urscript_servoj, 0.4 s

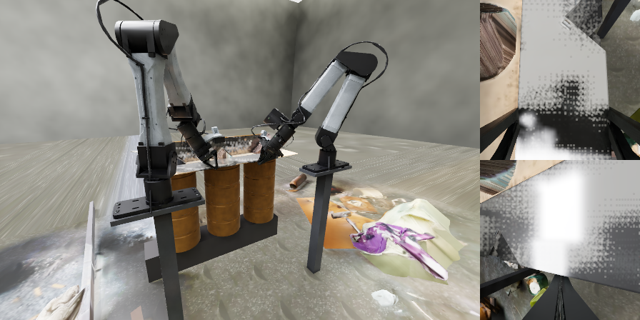R joints 47 70 14 3 -2 53, 178 -112 3, 39 48 -79, 1 -86 -51, 0. L joints -31 92 41 -19 24 55, 232 92 15, 7 -52 -85, -100 -3 -7, 92. Camera -483 332 238, 85 -45 -28, -46 -89 -1
servoj([0.8134, 1.2154, 0.2521, 0.0539, -0.0420, 0.9227]) # right
rq_move(255) # right
servoj([-0.5331, 1.5974, 0.7192, -0.3291, 0.4257, 0.9517]) # left
rq_move(17) # left

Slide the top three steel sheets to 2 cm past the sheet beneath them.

servoj([0.8134, 1.2154, 0.2521, 0.0553, -0.0419, 0.9227]) # right
servoj([-0.5730, 1.6341, 0.7530, -0.3111, 0.4219, 0.9285]) # left
rq_move(46) # left
